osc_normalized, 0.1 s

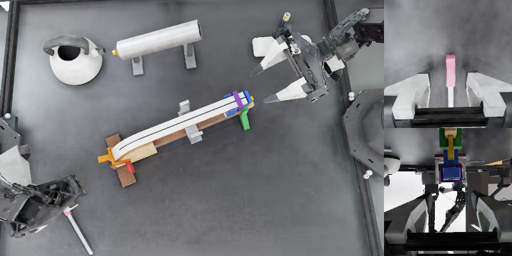R 88 -166 135, -29 82 -49, -94 -34 0, 55. L -116 281 12, -1 -1 -100, 51 -86 1, 39. Camera -164 -5 782, 26 -2 -97, -7 -100 0

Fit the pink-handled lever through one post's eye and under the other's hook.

[0.000, 0.000, 0.000, 0.000, 0.000, 0.000, -0.77, -0.003, 0.000, 0.003, 0.000, 0.000, 0.000, 1.00]
